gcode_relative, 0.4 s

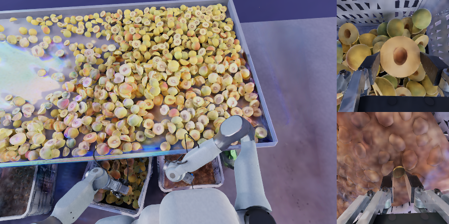R 269 -11 181, 13 -7 -99, -80 58 -15, 20. L 193 305 150, -14 -31 -94, -91 42 0, 60. Camera 76 51 1461, 43 -3 -90, -8 -100 -1

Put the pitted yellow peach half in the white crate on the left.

T1 G91 G1 X0.1 Y0.2 Z0.4 A0.0 B0.0 C0.0 S15.4
T2 G91 G1 X0.7 Y0.0 Z0.0 A0.0 B0.0 C0.0 S55.4
